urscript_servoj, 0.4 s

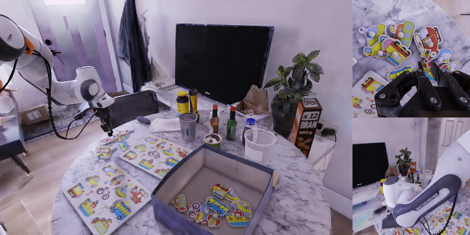R joints 52 54 -18 -85 11 139 73, 574 419 58, 7 -7 -100, 65 76 -1, 22. Camera 147 -421 599, 66 58 -48, 64 -77 -6
servoj([0.9044, 0.9481, -0.3080, -1.4874, 0.1957, 2.4226, 1.2694])
rq_move(190)

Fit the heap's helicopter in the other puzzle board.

servoj([0.9573, 0.9652, -0.3322, -1.4368, 0.2003, 2.3496, 1.4018])
rq_move(189)
